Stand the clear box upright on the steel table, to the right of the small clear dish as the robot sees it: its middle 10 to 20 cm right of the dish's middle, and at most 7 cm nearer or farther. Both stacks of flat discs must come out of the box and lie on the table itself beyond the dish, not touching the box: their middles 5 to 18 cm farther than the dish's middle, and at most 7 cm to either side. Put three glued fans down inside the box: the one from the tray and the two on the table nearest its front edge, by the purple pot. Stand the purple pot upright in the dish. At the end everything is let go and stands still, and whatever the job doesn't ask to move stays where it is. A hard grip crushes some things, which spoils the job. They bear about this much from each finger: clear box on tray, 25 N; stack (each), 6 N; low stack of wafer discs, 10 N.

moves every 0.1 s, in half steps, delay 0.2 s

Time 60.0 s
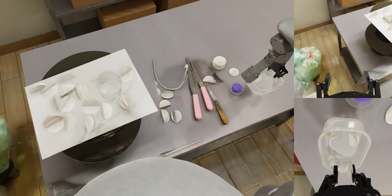C562 R631691373532594515455502589027e622602288 L387618245499558581600500502070e430621139

R508500501
R500500500
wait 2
R499518502
R500534504500504500500
R502546501
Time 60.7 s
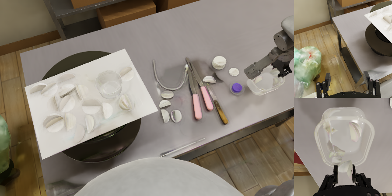C562 R635692374533593513461501592027e620603290 L387618245499558581600500502070e430621139

R503550499
R502550495
R502546495
R503534497
R503526499
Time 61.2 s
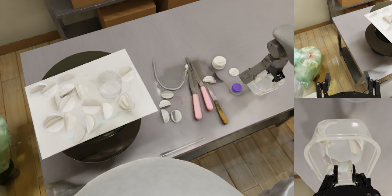C562 R635703374533594513462501593027e617605294 L387618245499558581600500502070e430621139

R501514498498500499514
R501506498498498499505
hold
hold
hold
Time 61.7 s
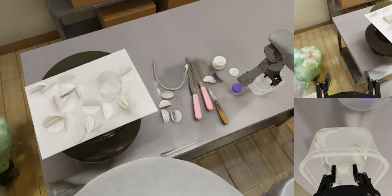C562 R635707374533594512462502592034e615606295 L387618245499558581600500502070e430621139

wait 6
R500478500
R500456500
R488422501502500501508
R478398501504496502508
R443404501508474501506
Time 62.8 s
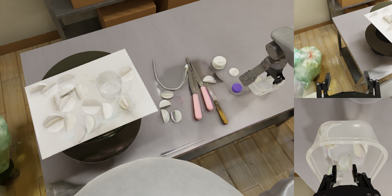C562 R635702373535593511461504592033e617605293 L387618245499558581600500502070e430621139

R417422496510454502500
R396434487509446504500
R393436485512444503500
R391438485510444502500
R392440483510446502500
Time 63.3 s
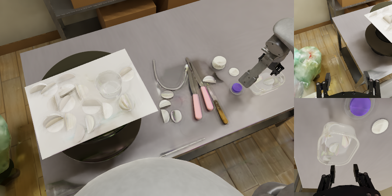C562 R615680371528592529429499570039e626603280 L387618245499558581600500502070e430621139

R394440483511444500500
R394440482511444500500
R395440480511444500500
R396440478509444500500
R396440474507448499500
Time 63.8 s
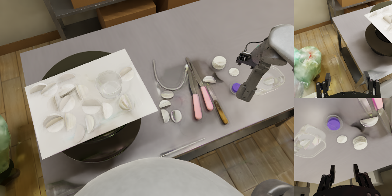C562 R591668366511589544405497530039e630606273 L387618245499558581600500502070e430621139

R394440473506452501500
R386438467499460502500
R383434463493466501500
R381432463494468499500
R383434459494470499500
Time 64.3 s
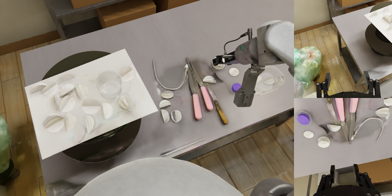C562 R563654358491589545401495489039e628603276 L387618245499558581600500502070e430621139

R382436454494468499500
R384436455494468499500
R386440452493468501500
R383444448493468501500
R384454440488474497500e420410537
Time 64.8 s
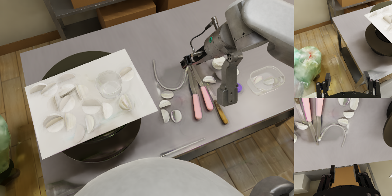C562 R533639346479592533408492462039e617590290 L387618245499558581600500502070e430621139

R385462434484480493500e403398531
R390470432478490486500
R389482425471496483500
R405494432473498482500
R417502439479498484500e381434493
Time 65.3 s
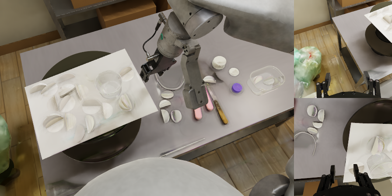C562 R504630328479597511415487449039e595570298 L387618245499558581600500502070e430621139

R442504457485500489500e412444481
R463498475492500492500
R482498487
R495500498e488490493
Re494492493
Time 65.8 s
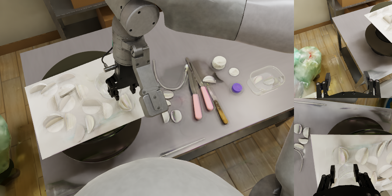C562 R488630316489599494414488451039e573558298 L387618245499558581600500502070e430621139

hold
hold
hold
R500502500500508500500
R501504503500518500500
R501506503500524500500e492470473
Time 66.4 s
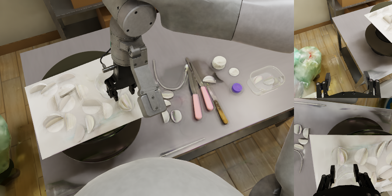C562 R488630316489599494413488452039e571557297 L387618245499558581600500502070e430621139

R501506503500524500500e487464466
R502518505503516497500
R499534502501506498500
R498544499
R497548497
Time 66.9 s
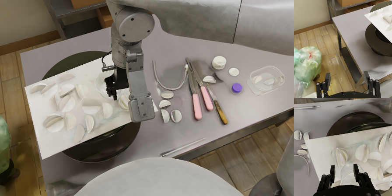C562 R488633317488599496406487467039e570553293 L387618245499558581600500502070e430621139

R497540497e489504504
R499530497
R503516499501500498495
R503508499501500498495
R500502500500500500495
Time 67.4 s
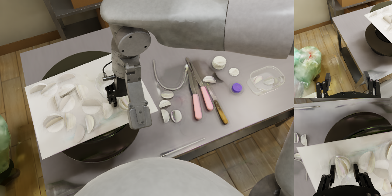C562 R487641316488599496406488467039e568554295 L387618245499558581600500502070e430621139

R500502500500500500495
R500502500500500500495
R500502500500500500495
R502500501500500500495
R502500501500500500495
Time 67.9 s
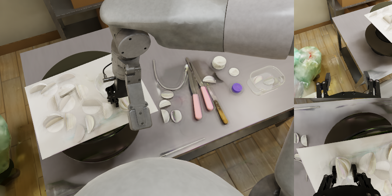C562 R487642316489599496406488467031e567554295 L387618245499558581600500502070e430621139

R500500500500500500495
R500500500500500500495
R500500500500500500495
hold
hold
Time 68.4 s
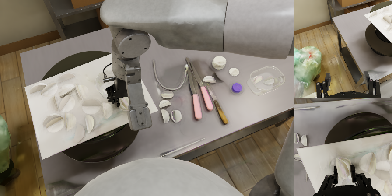C562 R487642316489599496406488467026e567554295 L387618245499558581600500502070e430621139

hold
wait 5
R500500500500500500495
R500500500500500500509
hold
hold
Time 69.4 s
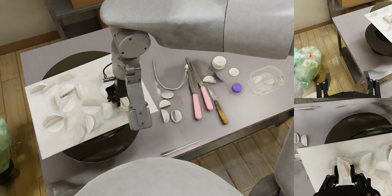C562 R487642316489599496406488467023e568554295 L387618245499558581600500502070e430621139

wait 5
R502478501
R505458502
R510436513504502502500
R515424520505506504500
R534444548512522512500
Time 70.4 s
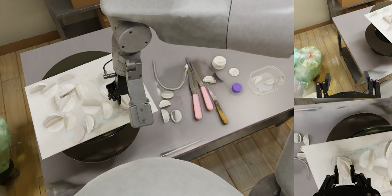C562 R488637317490599496406489468023e569553294 L387618245499558581600500502070e430621139

R548470574519536517500
R565488586520544520500
R569492592523546523500e604540498
R577502587523548523500e610560503
R579512579520548524500
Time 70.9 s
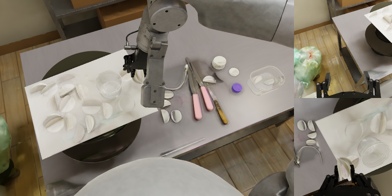C562 R499628333479597515402480491023e584553289 L387618245499558581600500502070e430621139

R582524567511550520500
R584528557503552517500e572568501
R588538552502554516500e568580504
R588550543497554516500
R593556541498554514500
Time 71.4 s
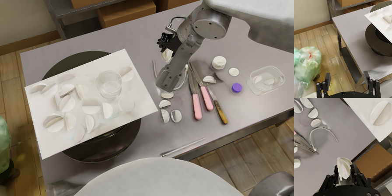C562 R521632353477589539413463532023e606567288 L387618245499558581600500502070e430621139

R595558542500554515500e552578490
R602560536498554514500e554590487
R605568529495554515500
R609570524498554514500
R613570522498552514500
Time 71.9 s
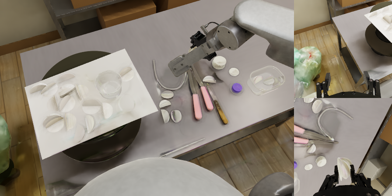C562 R546646364487586549444453568023e619586286 L387618245499558581600500502070e430621139

R608566513494552515500e531566470
R604562511490554513500e518552479
R599564504484552511500
R598566500480552511500
R598558502480552511500
